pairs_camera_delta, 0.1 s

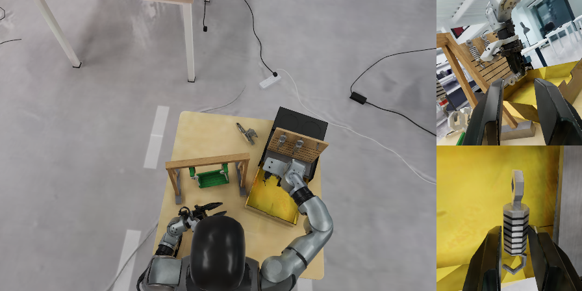R 241 122 1034, -2 27 96, 47 -85 25, 20. L 12 214 937, 92 -38 -11, 39 91 13, 26. Camera 1073, 2 -42 -91

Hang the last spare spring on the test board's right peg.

R: position x=-2 y=-1 z=-2 rotation rx=-0.2 ry=-0.4 rz=+0.2 grip=-20 | L: rotation rx=+0.0 ry=+0.0 rz=+0.0 grip=-1
